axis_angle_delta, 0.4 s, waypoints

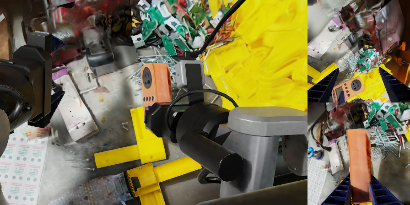R 359 -17 137, 60 29 -74, -4 -92 -38, 34. L 443 145 214, 54 -32 -78, 73 -28 63, 88. Camera 144 41 843, 31 -7 -95, -22 -98 0

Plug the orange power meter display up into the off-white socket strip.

right position: 2.7 6.3 0.8; rotation: 0.84 -0.32 -0.44 29.1; gripper: 0.0
left position: 0.4 -3.0 -0.2; rotation: -0.31 0.71 0.64 46.5; gripper: 8.8
